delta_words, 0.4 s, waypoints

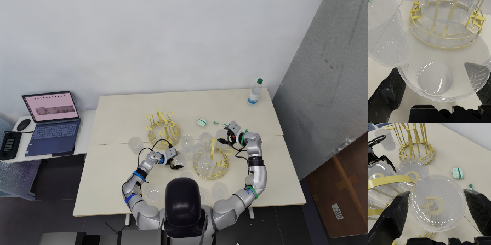R 169 923 533, -71 52 47, 55 0 83, 70. L -51 1072 460, 82 54 17, 22 -2 -98, 75. Camera 1128, -2 83 55, 100 3 0

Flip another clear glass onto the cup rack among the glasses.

R left 1 down 20 tipaway 1 close 15 L right 4 up 1 near 1 cw 1 close 16
